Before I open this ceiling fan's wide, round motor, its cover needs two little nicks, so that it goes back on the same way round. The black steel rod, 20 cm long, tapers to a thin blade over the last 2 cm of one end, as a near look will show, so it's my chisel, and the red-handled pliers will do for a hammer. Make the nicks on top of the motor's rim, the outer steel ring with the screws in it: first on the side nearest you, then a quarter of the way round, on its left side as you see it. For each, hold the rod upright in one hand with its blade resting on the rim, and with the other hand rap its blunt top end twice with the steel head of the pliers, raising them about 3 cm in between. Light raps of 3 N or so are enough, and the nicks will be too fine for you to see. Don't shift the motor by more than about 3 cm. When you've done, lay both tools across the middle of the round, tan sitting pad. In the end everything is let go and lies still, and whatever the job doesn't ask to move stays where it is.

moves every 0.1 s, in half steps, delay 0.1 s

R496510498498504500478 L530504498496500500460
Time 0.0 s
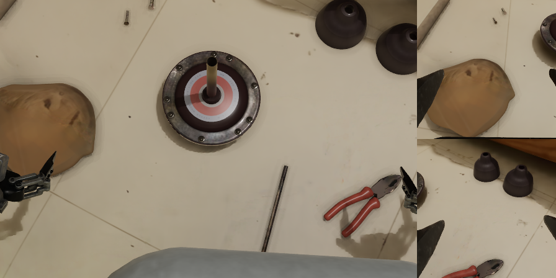C577 R591743300483557580598499521102e610653162 L425744308526557578594502467101e404660169

R494518497498510500478 L560508497490500503460
R487524495498512502484 L582504498490500501460
R488514497498506502500 L555496504496502498463
R492514497498506502500 L553500502496502498475
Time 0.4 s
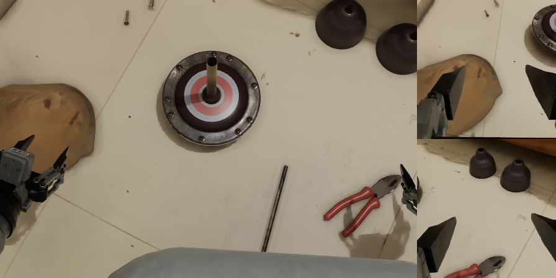C577 R590746299488558581599500515080e607655161 L435746307525562574595502467056e405662169

R494520497498510500500 L560508497490500503486
R487526495496512502500 L580506499490500501500
R490516497498508502500 L555498502
R494516499498508500500 L553500502494500499500
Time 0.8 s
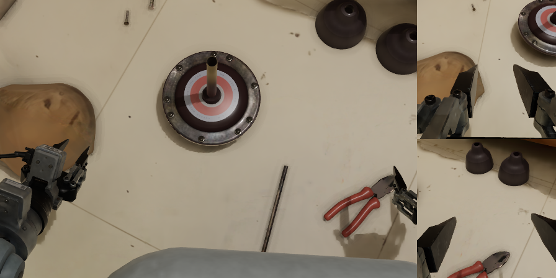C577 R588750298492559580600502508080e603659160 L447747306524567570594500467037e408667171

R494522497496512500500 L560508497490500503500
R487526495496512502500 L580506499490502501500
R490514497498506502500 L552502500
R494516497498508500500 L551502502494500501500e503524522
